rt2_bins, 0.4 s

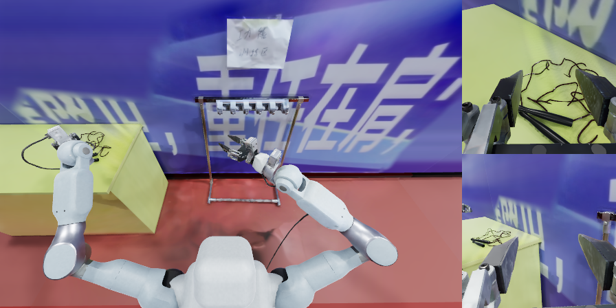R 479 5 1040, 62 78 5, 78 -63 0, 60. L 558 775 984, 59 75 -31, 78 -62 0, 50. Camera -51 -17 1550, 66 0 -75, -1 -100 0

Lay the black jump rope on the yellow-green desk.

0 128 128 128 128 128 128 103 124 122 144 128 128 128 127
